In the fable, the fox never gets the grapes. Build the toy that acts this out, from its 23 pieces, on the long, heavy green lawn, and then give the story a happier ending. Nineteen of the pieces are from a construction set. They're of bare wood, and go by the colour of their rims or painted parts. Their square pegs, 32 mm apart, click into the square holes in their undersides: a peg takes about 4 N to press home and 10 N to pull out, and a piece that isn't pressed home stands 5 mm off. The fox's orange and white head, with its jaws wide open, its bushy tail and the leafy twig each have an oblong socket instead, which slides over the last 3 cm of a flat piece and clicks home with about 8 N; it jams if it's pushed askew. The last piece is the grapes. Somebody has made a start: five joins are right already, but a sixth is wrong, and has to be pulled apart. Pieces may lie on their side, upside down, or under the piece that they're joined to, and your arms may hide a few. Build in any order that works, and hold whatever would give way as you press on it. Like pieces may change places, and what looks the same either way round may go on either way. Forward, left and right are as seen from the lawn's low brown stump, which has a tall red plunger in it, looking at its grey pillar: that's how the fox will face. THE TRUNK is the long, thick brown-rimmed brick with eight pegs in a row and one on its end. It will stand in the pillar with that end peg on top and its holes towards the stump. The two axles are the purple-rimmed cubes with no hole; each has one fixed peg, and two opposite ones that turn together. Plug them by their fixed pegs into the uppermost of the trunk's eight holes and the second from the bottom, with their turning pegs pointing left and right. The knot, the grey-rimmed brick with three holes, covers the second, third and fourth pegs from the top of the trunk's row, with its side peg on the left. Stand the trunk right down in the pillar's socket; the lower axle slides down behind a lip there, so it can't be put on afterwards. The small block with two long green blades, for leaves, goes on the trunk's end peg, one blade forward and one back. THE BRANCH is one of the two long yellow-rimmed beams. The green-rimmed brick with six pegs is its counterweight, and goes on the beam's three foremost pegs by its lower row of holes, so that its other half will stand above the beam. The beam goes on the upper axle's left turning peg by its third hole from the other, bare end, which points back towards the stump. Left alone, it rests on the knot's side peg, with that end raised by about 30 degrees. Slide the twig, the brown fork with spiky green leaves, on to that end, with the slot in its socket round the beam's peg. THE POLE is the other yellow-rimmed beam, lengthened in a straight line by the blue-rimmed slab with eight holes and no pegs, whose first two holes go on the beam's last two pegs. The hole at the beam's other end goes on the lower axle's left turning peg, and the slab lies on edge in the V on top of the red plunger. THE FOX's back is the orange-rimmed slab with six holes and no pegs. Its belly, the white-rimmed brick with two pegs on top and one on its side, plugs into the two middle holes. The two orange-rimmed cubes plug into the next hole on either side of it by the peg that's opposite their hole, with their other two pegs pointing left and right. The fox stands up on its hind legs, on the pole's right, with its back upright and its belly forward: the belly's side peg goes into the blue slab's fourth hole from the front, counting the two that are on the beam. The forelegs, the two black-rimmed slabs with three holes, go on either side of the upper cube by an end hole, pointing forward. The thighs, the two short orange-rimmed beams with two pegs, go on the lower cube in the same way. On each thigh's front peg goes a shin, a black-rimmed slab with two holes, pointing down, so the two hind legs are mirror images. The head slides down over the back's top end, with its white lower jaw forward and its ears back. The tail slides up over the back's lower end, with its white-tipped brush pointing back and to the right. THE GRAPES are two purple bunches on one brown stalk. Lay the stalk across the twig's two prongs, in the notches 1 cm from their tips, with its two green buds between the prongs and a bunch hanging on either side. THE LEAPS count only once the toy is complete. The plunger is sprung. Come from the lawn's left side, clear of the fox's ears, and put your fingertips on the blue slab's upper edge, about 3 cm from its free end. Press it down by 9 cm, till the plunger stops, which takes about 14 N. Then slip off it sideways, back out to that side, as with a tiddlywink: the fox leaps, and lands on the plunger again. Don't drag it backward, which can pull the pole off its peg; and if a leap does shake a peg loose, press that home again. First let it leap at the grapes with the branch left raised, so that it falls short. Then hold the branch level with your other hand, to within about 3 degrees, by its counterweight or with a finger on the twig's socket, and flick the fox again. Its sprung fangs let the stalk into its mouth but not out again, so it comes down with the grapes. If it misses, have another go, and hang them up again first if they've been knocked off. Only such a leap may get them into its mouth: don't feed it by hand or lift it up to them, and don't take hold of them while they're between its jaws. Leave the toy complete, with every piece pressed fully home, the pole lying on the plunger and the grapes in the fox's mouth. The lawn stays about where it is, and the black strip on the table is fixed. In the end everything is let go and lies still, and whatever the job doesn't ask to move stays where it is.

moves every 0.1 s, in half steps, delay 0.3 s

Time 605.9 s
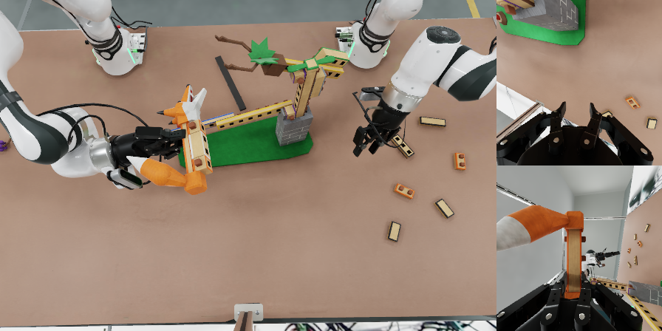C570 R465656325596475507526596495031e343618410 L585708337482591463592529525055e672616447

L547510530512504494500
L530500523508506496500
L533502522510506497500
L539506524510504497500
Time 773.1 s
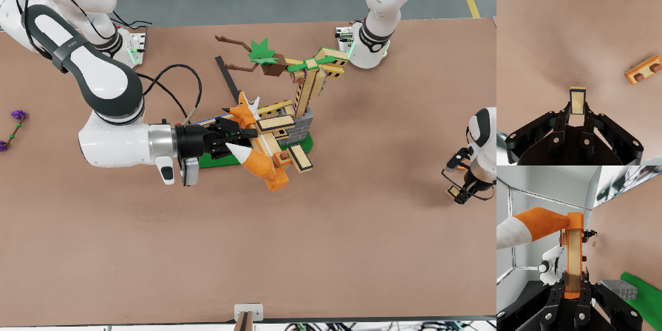C570 R504660327595526517478595479031e368619407 L680752314518596480575500567031e652620420

L531474573500464500490
L533472577500460500490
L525474564500464500490
L529472569500462500490
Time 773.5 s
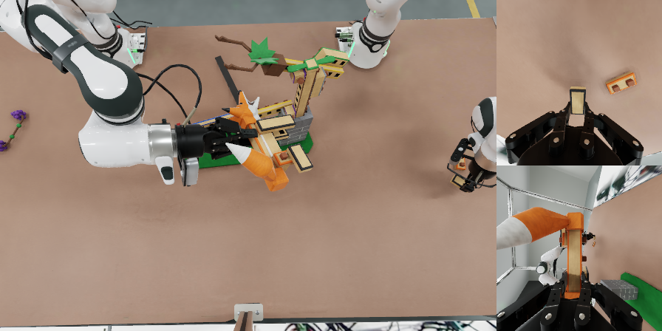C570 R504660327595526517478595479031e368619407 L686751324521597485562499579031e650616423

L531472573498458499490
L525474564500464500490
L525474566500464500490
L524472565500464500490
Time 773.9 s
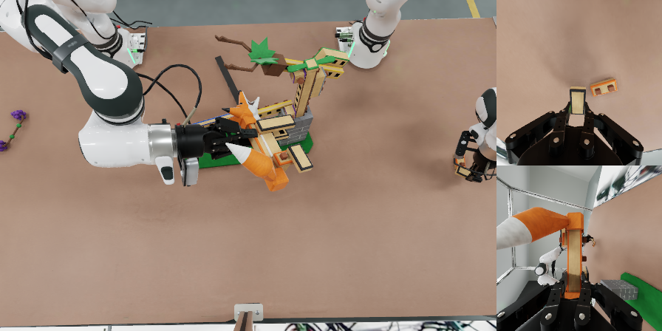C570 R504660327595526517478595479031e368619407 L692750334523597489547499588031e649612427

L520474560500466500490
L518482556500470500490
L514488548500474500490
L510492540500478500490
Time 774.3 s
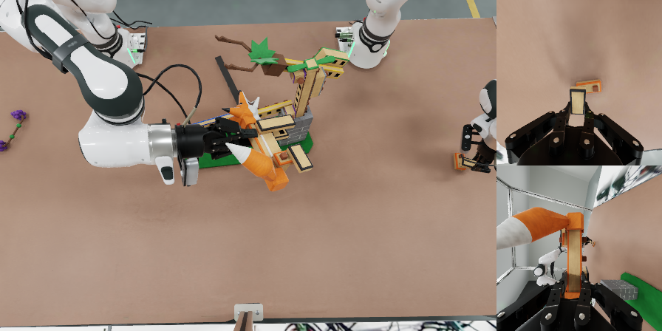C570 R504660327595526517478595479031e368619407 L697749342525596492532499595031e648610430

L506494532500480500490
L503490520500486500490
L499492512500490500490
L497494508498494499490
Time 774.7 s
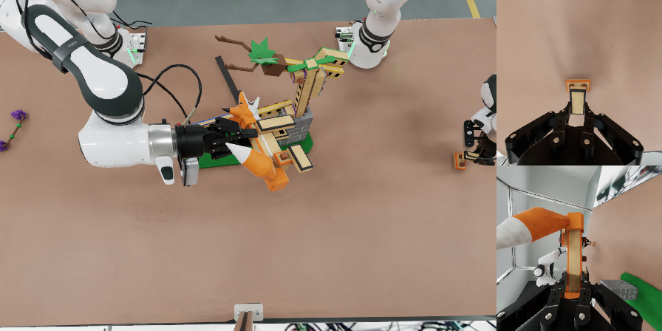C570 R504660327595526517478595479031e368619407 L700750349526596495521499598031e648609432

L498500506498494499490
L498504506500494497490
L499508504500494497490
L500504500
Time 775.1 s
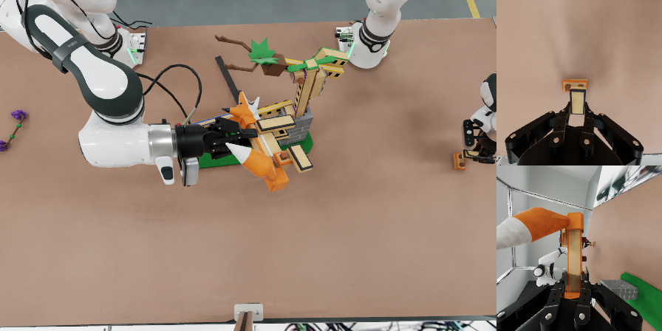C570 R504660327595526517478595479031e368619407 L701751351526597496517499599031e648609432

L501502496
L502498494
L504496495
L504496495
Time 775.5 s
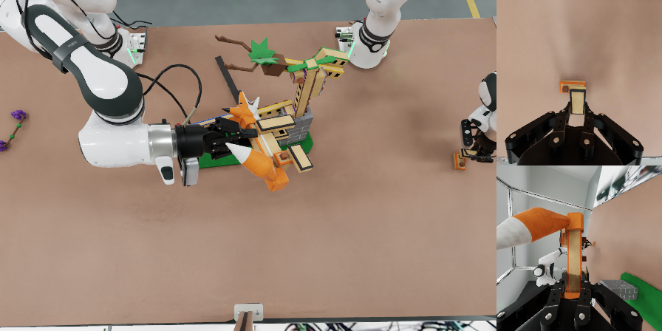C570 R504660327595526517478595479031e368619407 L701752352525597497515499599031e648609432

L504496495
L504496495
L502496494
L502496494
L502496494
L504496495
L505496496
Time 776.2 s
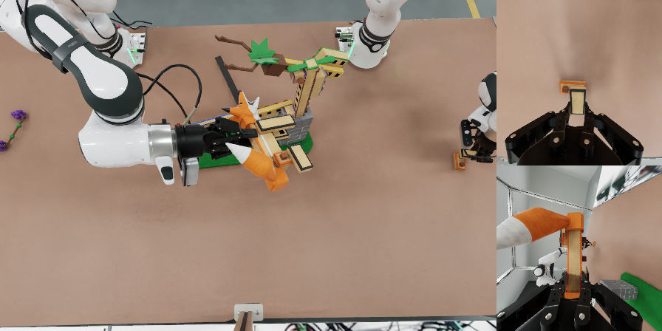C570 R504660327595526517478595479031e368619407 L701752352525597497515499599031e648609432

L505496496
L502496497
L502496497
L502496497
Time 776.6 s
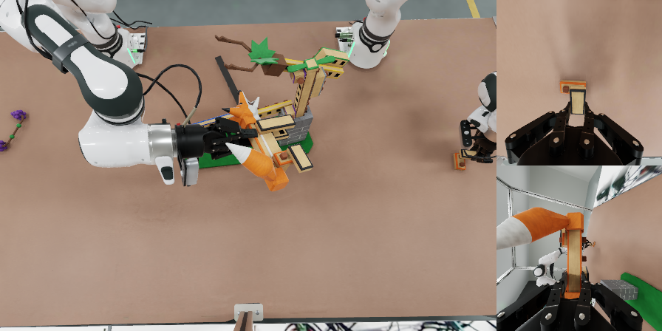C570 R504660327595526517478595479031e368619407 L701752352526596497514499599031e648609431

L502496497
L502496497
L494496498
L486496502
L476496505500502497490
L471496508
L469496514
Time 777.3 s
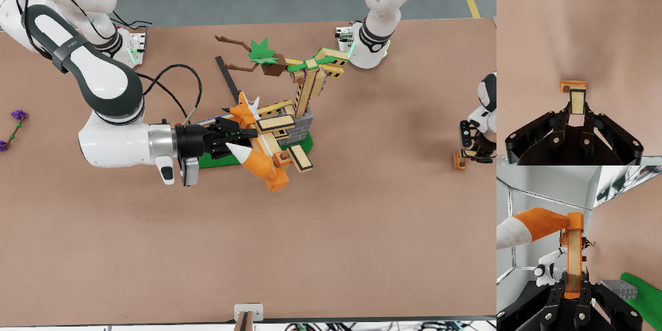C570 R504660327595526517478595479031e368619407 L700752352527596497514499599031e647609431

L470494517
L473492520
L474490521500502500490
L480488520
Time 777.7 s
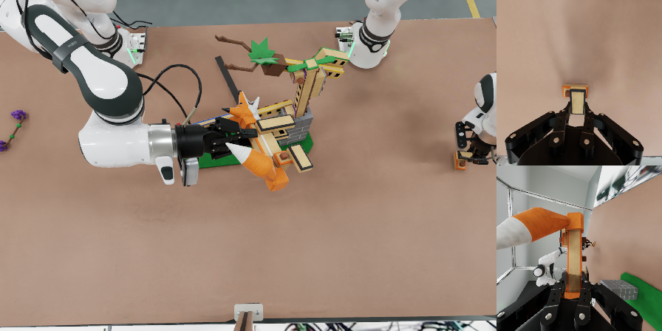C570 R504660327595526517478595479031e368619407 L697753351528596497515499599031e646609431

L484494518
L490498517
L492498514
L493498512
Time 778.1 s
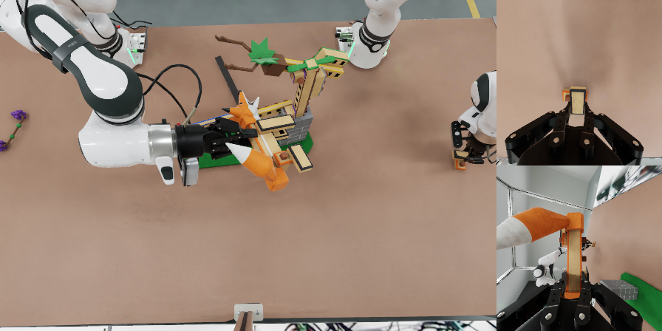C570 R504660327595526517478595479031e368619407 L695753352528596496516499599031e645608431

L493496512
L493496512
L493496512
L493496512
L494496511
L494494511
L497492508
L496492505
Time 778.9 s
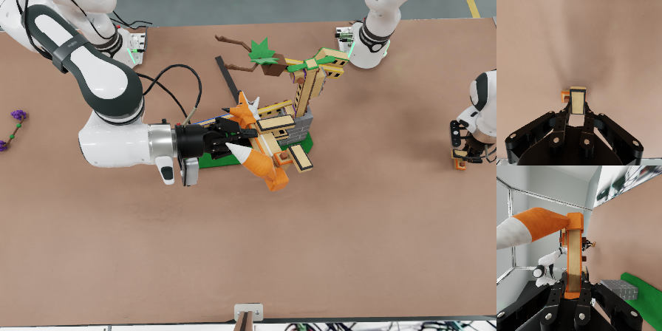C570 R504660327595526517478595479031e368619407 L694754353528596496516499599031e645608431

L496494505
L496494505
L496494505
L498494506
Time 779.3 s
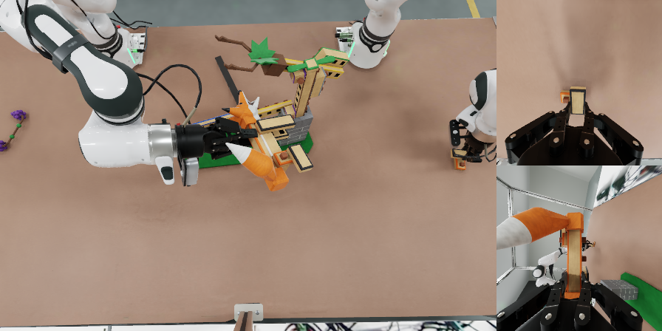C570 R504660327595526517478595479031e368619407 L694753353528596496516499599031e645608432

L498494506
L498494506
L499494504
L498494503
L498494503
L498496503
L498496503
L498496503
L498496503
L498496503
L498496503
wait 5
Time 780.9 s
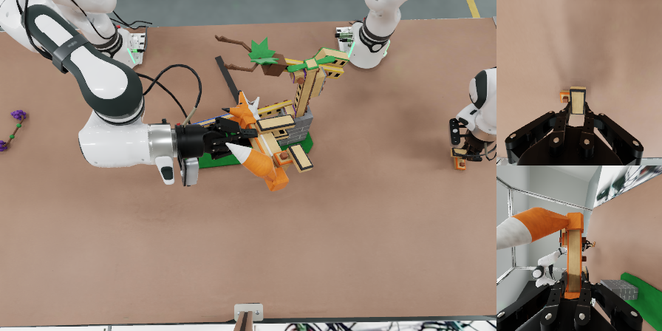C570 R504660327595526517478595479031e368619407 L693753354528596496516499599031e644607432

L501508498
L500512497
L500512497
L500512497
L502512497
L502510497
L504510495
L504510495
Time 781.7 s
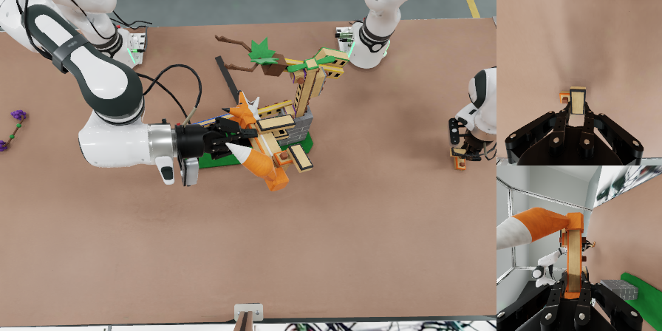C570 R504660327595526517478595479031e368619407 L693753354528596496516499599031e644607432

L504510495
L504510495
L504510495
L504510495
L504510495
L504508495
L505504494
L503502492
L503498492
L503498492
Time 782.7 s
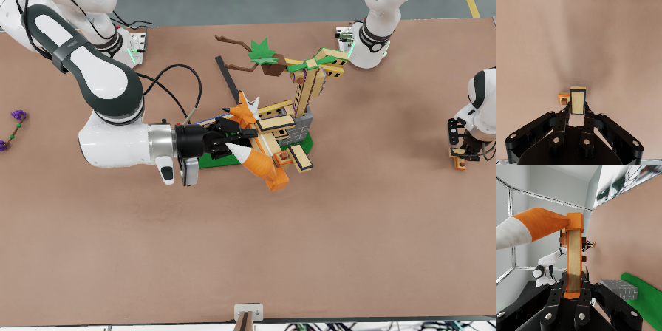C570 R504660327595526517478595479031e368619407 L693754354527596496516499599031e645608432

L505496494
L505496494
L505496494
L504498495
L504498495
L504498495
L504498495
L502498497
L502498497
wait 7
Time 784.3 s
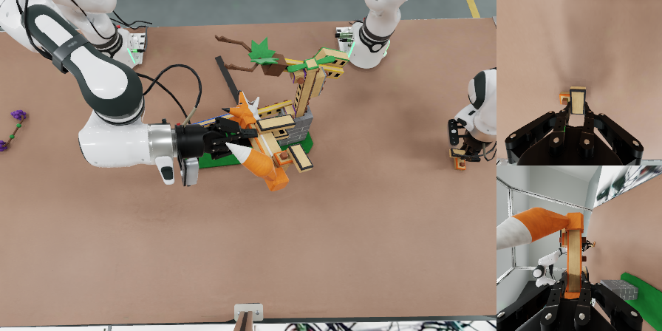C570 R504660327595526517478595479031e368619407 L693754354528596496516500599031e645608432

hold
L500502503
L500504503
hold
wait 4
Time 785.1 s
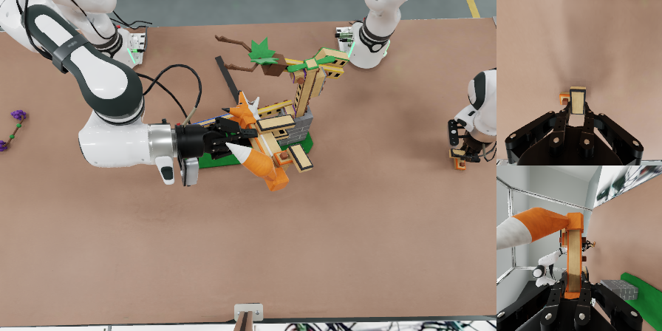C570 R504660327595526517478595479031e368619407 L693754354528596496516499599031e645608431

L502500501
L500502500
L500502500
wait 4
L500502500
L500504500
L500504500
hold
hold
hold
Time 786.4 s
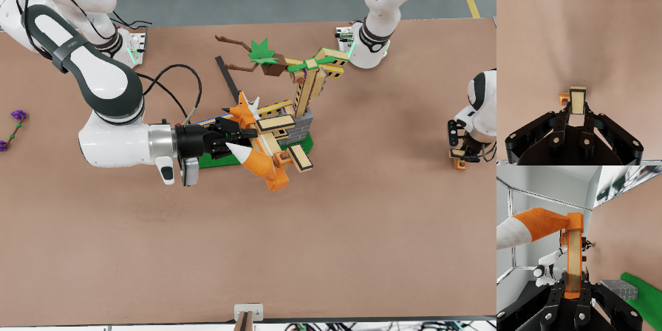C570 R504660327595526517478595479031e368619407 L693755354528596496516499599031e645608431

hold
hold
hold
L500502497
L500504497
L500504497
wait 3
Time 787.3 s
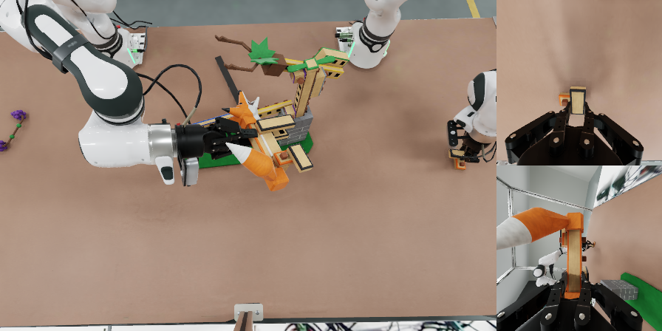C570 R504660327595526517478595479031e368619407 L693756354528596497516499599031e645609430

hold
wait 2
L500504500
L500510500
L499516502
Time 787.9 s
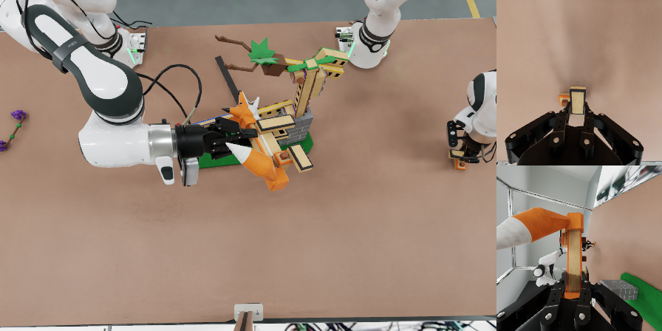C570 R504660327595526517478595479031e368619407 L693756353528596496516499599031e645609430

L498518503
L496520505503500502490
L494524508
L493528510
L492530511504500505490
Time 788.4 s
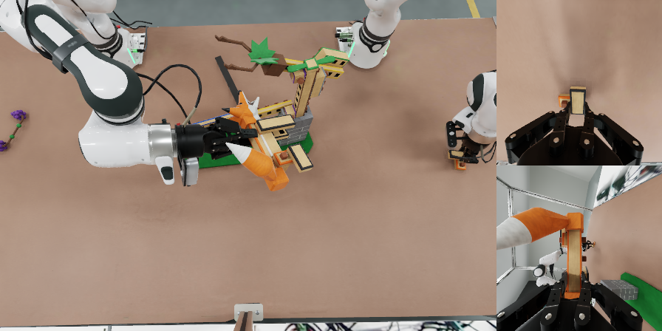C570 R504660327595526517478595479031e368619407 L693757353528596496516499599031e646609429

L492528511504500505490
L492528511504500505490
L492528511504500505490
L492528511504500505490
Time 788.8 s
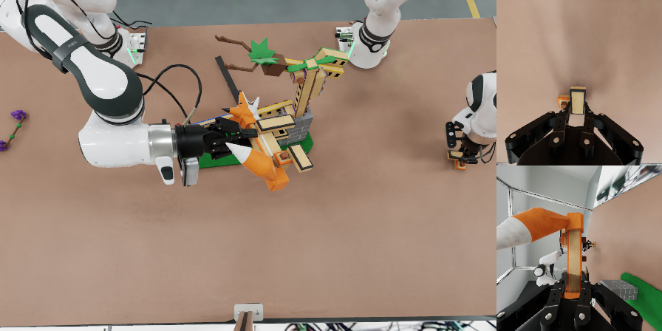C570 R504660327595526517478595479031e368619407 L693758353528596496516499599031e646610429

L492528511504500505490
L492528511504500505490
L495514506503500502490
L500502500500500500490
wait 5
L499502502502500501515
L499502502502500501515
L499502502502500501515
L499502502502500501508
hold
hold
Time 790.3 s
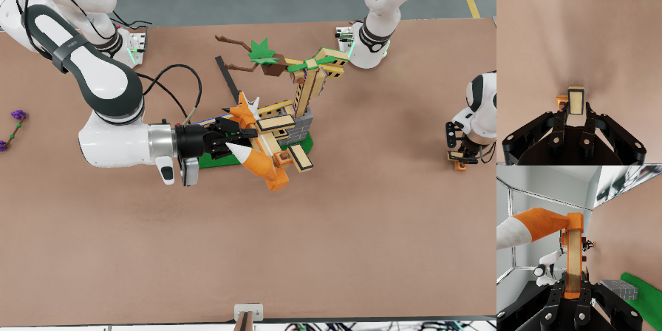C570 R504660327595526517478595479031e368619407 L693758353528596496516499599042e646610429

hold
hold
hold
hold
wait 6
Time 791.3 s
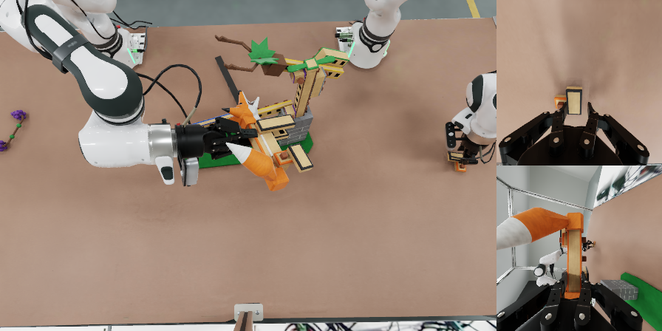C570 R504660327595526517478595479031e368619407 L693758353528596496516499599046e646610429

hold
L494486501
L492470501
L488454496501500508500
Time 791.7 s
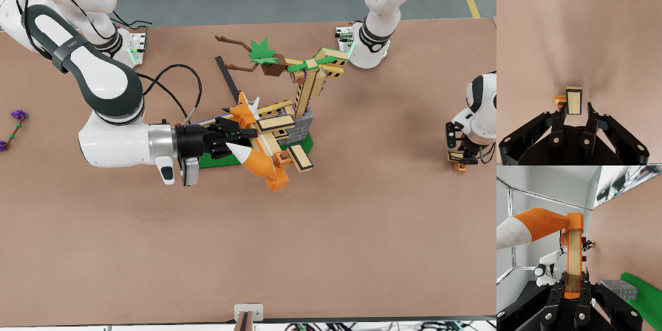C570 R504660327595526517478595479031e368619407 L693758353528596497516499599046e646610429

L490440493501500516500
L498440486502502524540
L508448483503502530540
L512472481503502530540
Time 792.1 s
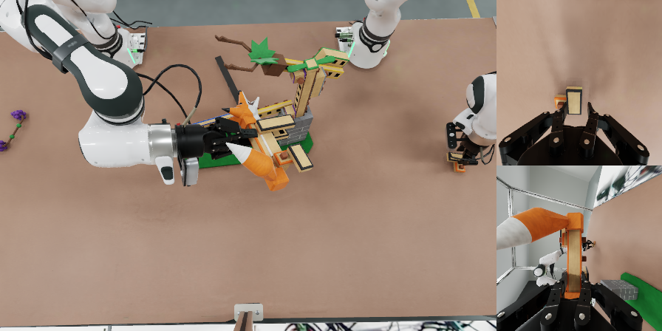C570 R504660327595526517478595479031e368619407 L692757352524597498516498599046e646610430

L513494482504502525530
L510508483501500518517
L506520485502500511506
L504524488
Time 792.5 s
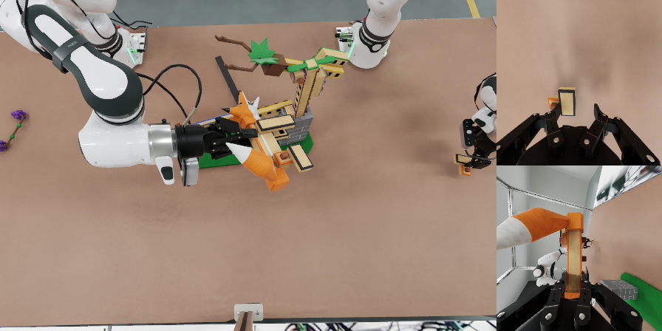C570 R504660327595526517478595479031e368619407 L691750350508600499517499599078e649608433

L502522491
L502518494
L506514495
L506506495
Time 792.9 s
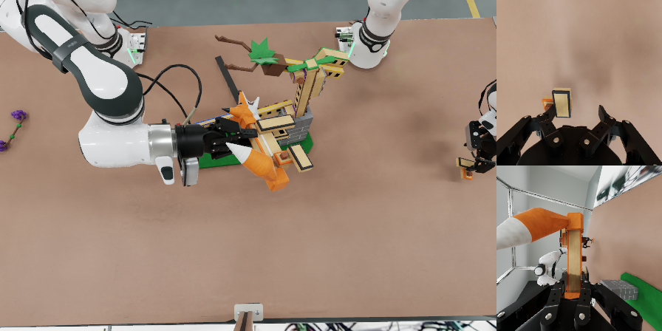C570 R504660327595526517478595479031e368619407 L692753349502600500517499598090e652611432

L509502494
L509498494
L508498496
L508498496
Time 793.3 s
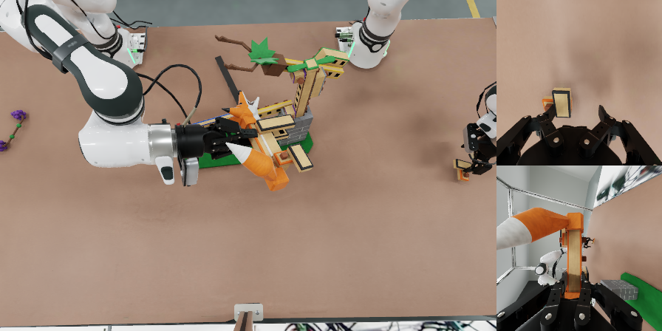C570 R504660327595526517478595479031e368619407 L691755348500600501517499598090e653612430

L508498496
L508498496
L508498496
L508498496
L508498496
L507498498
L506500499
L504500501
L504500501
L504500501
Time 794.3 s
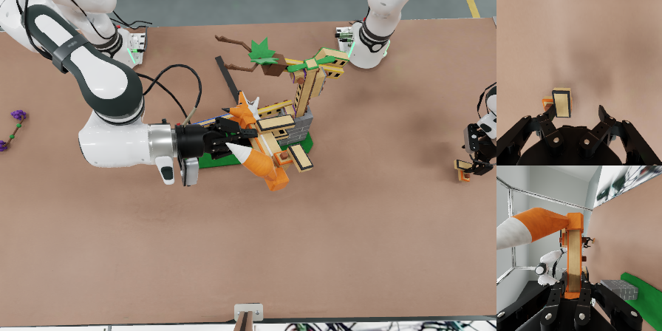C570 R504660327595526517478595479031e368619407 L692755348501600501517499598090e653612430

L504500501
L504500501
L504500501
L504500501
L503500502
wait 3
L500500503500500500460
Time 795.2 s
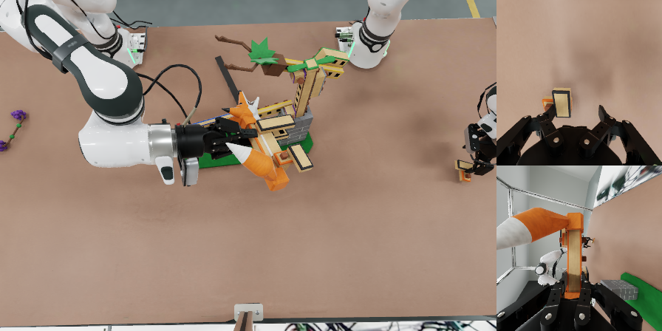C570 R504660327595526517478595479031e368619407 L692755348501600500517500599090e653612430

L500502503500500500460
L500502503500500500460
L499500502500500500460
L499500502500500500460
L499500502500500500460
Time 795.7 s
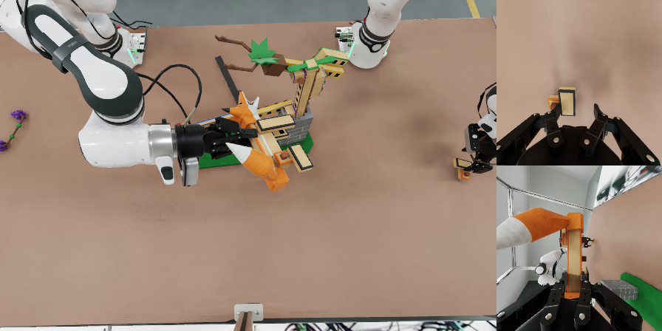C570 R504660327595526517478595479031e368619407 L692755348501600500517500599065e654612430

L499500502500500500469
L499500502500500500470
L499500502500500500470
hold
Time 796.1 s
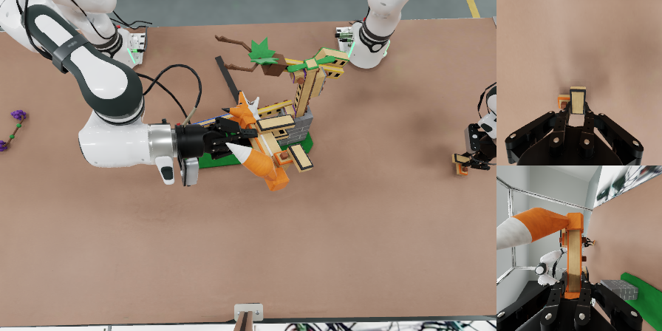C570 R504660327595526517478595479031e368619407 L692755348501600500517500599031e654612430

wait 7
R494490485504504501490
R486480469510510503490
R475464446519516504490
R467450428524522505490
R471452436521518506490
R469448434524520505490 L499486502
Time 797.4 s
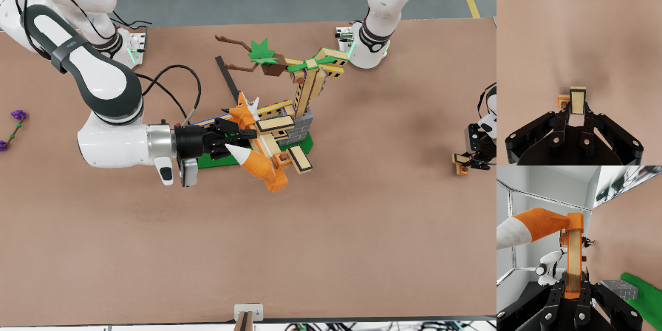C570 R503659325595526516477596481031e367619407 L692755348501600500517500599031e654612430

R468448436525520506490 L497472500
R466446432528522506490 L497460500
R461438421534524505490 L480432497498508496490
R459432415538528503490 L459410495498514493490
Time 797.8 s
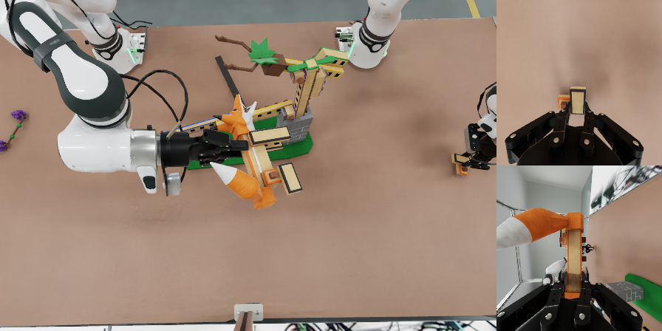C570 R498653315596525509475597494031e367619407 L692755348501600500517500599031e653612430

R466442425538526503490 L434408495497522490490
R474454438534524501490 L416416499497528488490
R483466450532522501490 L409426505496530485490
R493482465523516502490 L437450511498524489490
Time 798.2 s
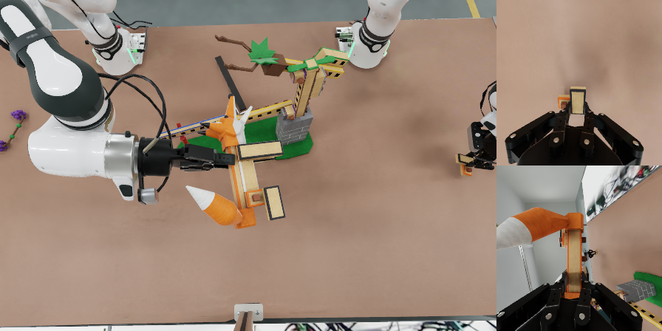C570 R491643304597524501476596514031e367619407 L691748345504600497520502598031e650609433

R497486468523516500490 L442454507495524486490
R498486469524518498490 L442456501494526485490
R496484465528522496490 L432452494493532482490
R500484470524518495490 L444460498495526486490
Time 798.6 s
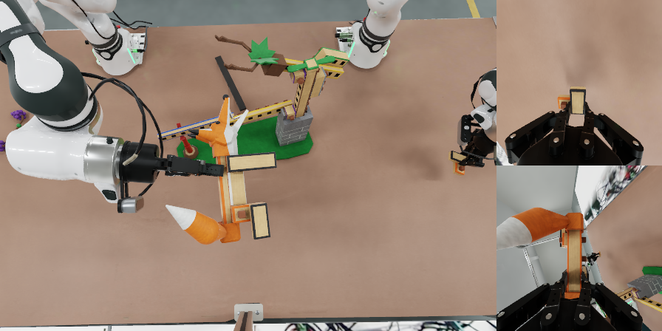C570 R487639298597523496479594529031e367619407 L679739343508600494531504595031e642604438

R499482472525518494490 L442454497494526485490
R499480472528518493490 L442450497492526484490
R498480469532520491490 L432446494490530483490
R499482474523516492490 L448456499494524485490
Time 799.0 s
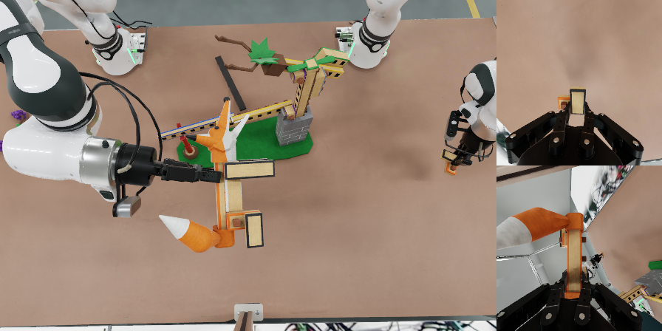C570 R486637295597522492483590541031e367619407 L669733341513598488544505590031e636601442

R501484476523516492490 L444454498492524484490
R502484474527516490490 L442452497490526483490
R502484471531518488490 L432448491490530483490
R502486477524516491490 L448458496492522487490
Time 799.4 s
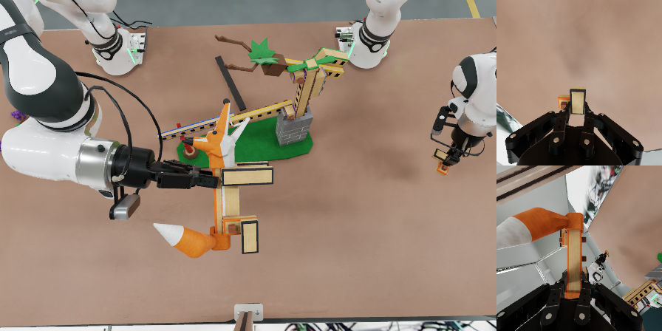C570 R485636293598519489489584553031e367619407 L659728339516597482555506583031e630598447

R504488478526514492490 L445454497491524486490
R507490478527514490490 L445450494490526483490
R506490475531516488490 L434446491489530482490
R507492478524514491490 L451456496494524485490
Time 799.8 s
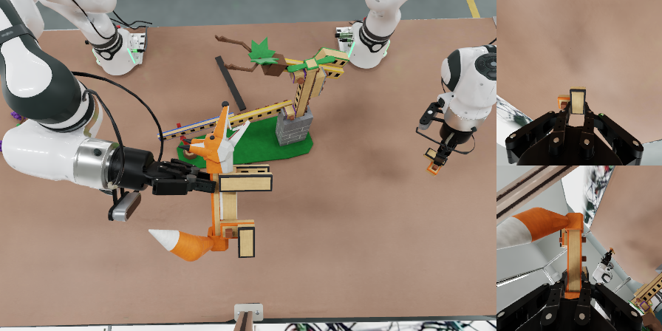C570 R485634291598516486497578563031e367619407 L649723336519595475565507575031e626597451

R508494479526514489490 L446454495491524486490
R508496479530514487490 L445450494489526484490
R510498477534514485490 L434446488489530482490
R509500482526510489490 L452456494492524484490
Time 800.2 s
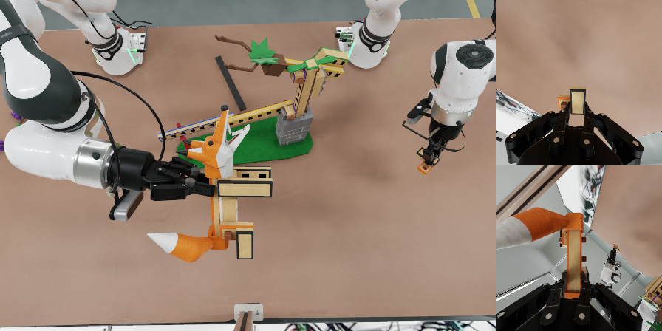C570 R485633289598513483503570572031e367619407 L639717334520592468574507566031e622596455

R510504480527510488490 L448454493492524484490
R513502480530512487490 L444452491489526484490
R514502478534512485490 L434446488488530483490
R513502482527510488490 L450456493491524486490
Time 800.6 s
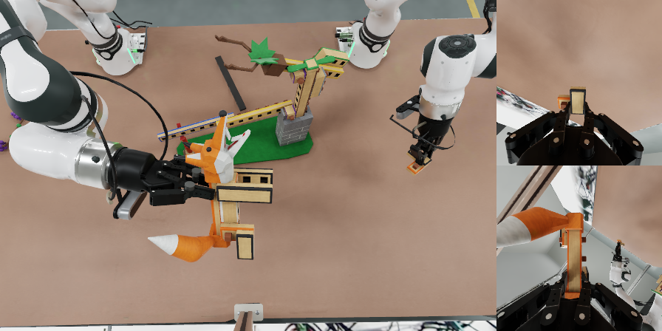C570 R486632288598510480510560579031e368619407 L629712332521590460582506556031e618595459

R513502482527510488490 L449454492491524486490
R514502481529510484490 L446450489489528484490
R516502479533510482490 L435446487488530483490
R513504482527508488490 L452456491491524486490
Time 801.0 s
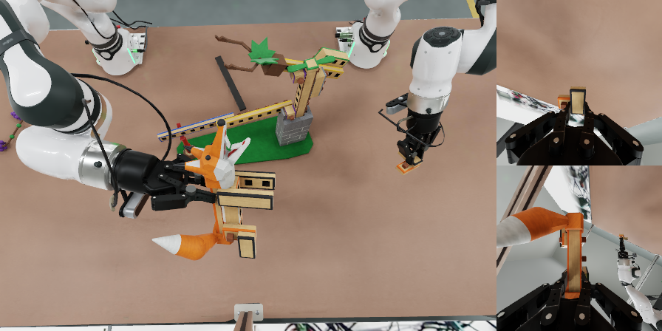C570 R486632286597507478516549586031e368620406 L619706330519586453589505545031e616595462

R513506482528508486490 L448454489489524484490
R516504482529510484490 L444450485486526485490
R517504480533510482490 L432444481485530484490
R516506485527508488490 L451454486490522487490
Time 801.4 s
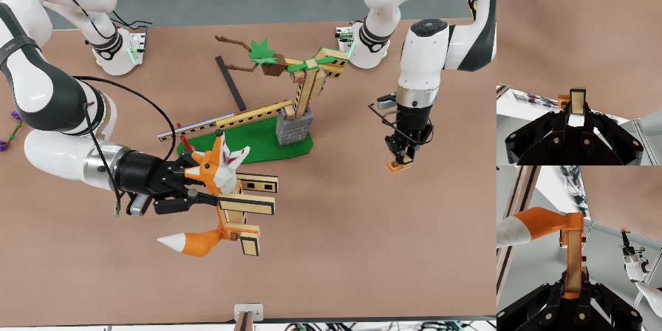C570 R488633286597504476521537591031e368621406 L610701328517583447594503533031e614595465

R518512486528508486490 L448450483489524484490
R518514489529508484490 L441444479486526485490
R520518490533508482490 L430438473485530484490
R516518492528506486490 L447448478490522487490
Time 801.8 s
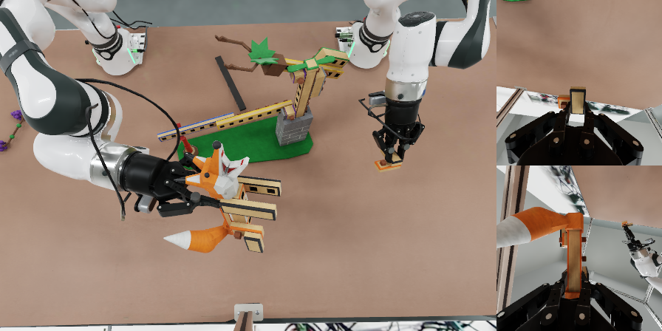C570 R489634285596501474525524594031e369622405 L600696327513579440598500521031e612595467

R519524494528506486490 L445448477488524486490
R520526497531508486490 L439444475488526486490
R523532500535508483490 L429440472484530485490
R517526500528506489490 L444450475487522488490
